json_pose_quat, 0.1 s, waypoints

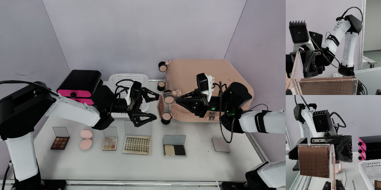R 224 -129 308, 1 99 12, 100 0 -8, 4. L 187 -43 314, -26 -93 24, -96 26 -2, 91. Camera -166 0 682, 75 1 -67, 1 -100 0
{"right": {"position": [0.224, -0.129, 0.308], "rotation": [0.546, -0.490, -0.448, -0.510], "gripper": 0.004}, "left": {"position": [0.187, -0.043, 0.314], "rotation": [0.623, 0.367, -0.493, 0.484], "gripper": 0.091}}

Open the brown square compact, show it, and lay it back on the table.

{"right": {"position": [0.225, -0.129, 0.303], "rotation": [0.541, -0.490, -0.454, -0.511], "gripper": 0.000}, "left": {"position": [0.195, -0.042, 0.311], "rotation": [0.616, 0.384, -0.483, 0.489]}}
